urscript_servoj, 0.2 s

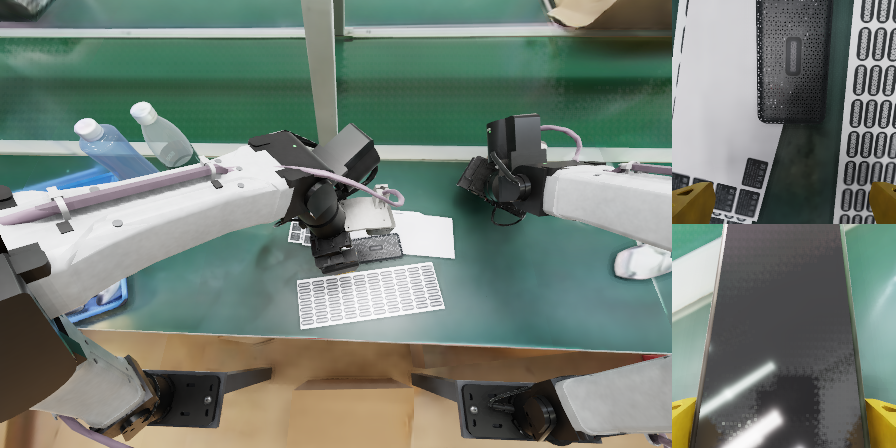R joints 8 101 53 -12 23 33, 397 -307 50, 50 -31 -80, -52 -86 1, 77. L joints -46 110 80 -50 8 32, 263 3 80, 4 -22 -97, -98 -20 1, 79. Camera 70 -4 579, 41 3 -91, 3 -100 -2
servoj([0.1387, 1.7675, 0.9267, -0.2142, 0.4011, 0.5701]) # right
rq_move(47) # right
servoj([-0.7949, 1.9128, 1.4029, -0.8798, 0.1359, 0.5606]) # left
rq_move(42) # left

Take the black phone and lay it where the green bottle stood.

servoj([0.1279, 1.8952, 1.1153, -0.3796, 0.6590, 0.9310]) # right
rq_move(158) # right
servoj([-0.8315, 1.9983, 1.5168, -0.9507, 0.0896, 0.5321]) # left
rq_move(45) # left
